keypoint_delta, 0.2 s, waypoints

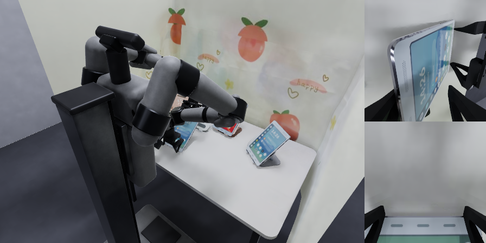R -63 736 841, 3 100 5, -80 -1 61, 90. L 30 634 957, -30 87 -40, -52 -49 -69, 54. Camera 751, 0 57 83, 100 0 0

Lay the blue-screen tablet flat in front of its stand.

R501501500496499502503499497 L502525502494494490514509513
